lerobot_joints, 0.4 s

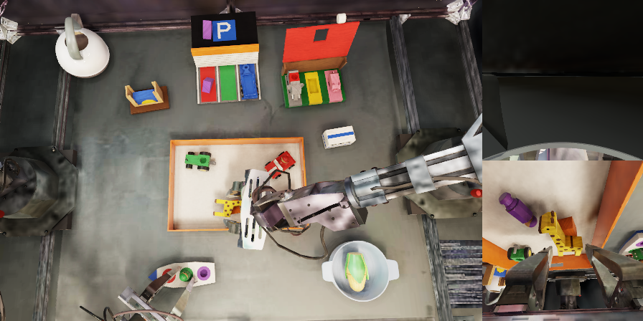R joints 12 19 21 -26 23 -139, -61 17 46, 9 50 -86, -99 15 -1, 48. L joints -60 42 12 66 89 -146, -200 120 33, 74 -62 -27, 64 76 0, 31. Camera -108 -17 725, 22 1 -98, -4 -100 -2
{"right_j1.pos": 12.0, "right_j2.pos": 18.5, "right_j3.pos": 21.2, "right_j4.pos": -25.9, "right_j5.pos": 23.2, "right_j6.pos": -138.6, "right_grip.pos": 76, "left_j1.pos": -60.0, "left_j2.pos": 42.2, "left_j3.pos": 12.4, "left_j4.pos": 66.3, "left_j5.pos": 88.6, "left_j6.pos": -146.0, "left_grip.pos": 49}

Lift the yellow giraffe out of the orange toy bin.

{"right_j1.pos": 12.0, "right_j2.pos": 19.4, "right_j3.pos": 20.4, "right_j4.pos": -26.1, "right_j5.pos": 23.3, "right_j6.pos": -138.2, "right_grip.pos": 41, "left_j1.pos": -60.0, "left_j2.pos": 42.2, "left_j3.pos": 12.4, "left_j4.pos": 66.3, "left_j5.pos": 88.6, "left_j6.pos": -146.0, "left_grip.pos": 50}
